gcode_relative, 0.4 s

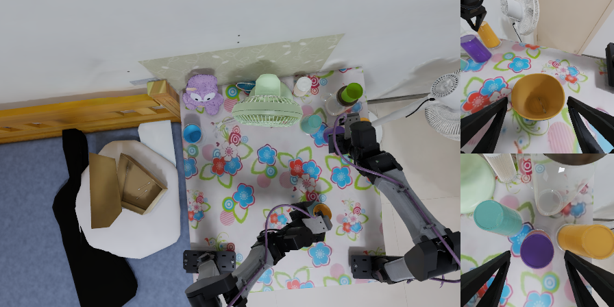R 469 -164 95, 49 9 -87, 18 -98 0, 78. L 188 -78 97, 36 -75 -55, -90 -43 -1, 89. Camera 329 162 1057, 7 7 -99, 1 -100 -7

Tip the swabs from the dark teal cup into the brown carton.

T1 G91 G1 X-6.8 Y-1.1 Z10.4 A0.0 B0.1 C0.0 S77.3
T2 G91 G1 X2.0 Y-5.4 Z-7.9 A0.2 B0.3 C0.0 S89.6
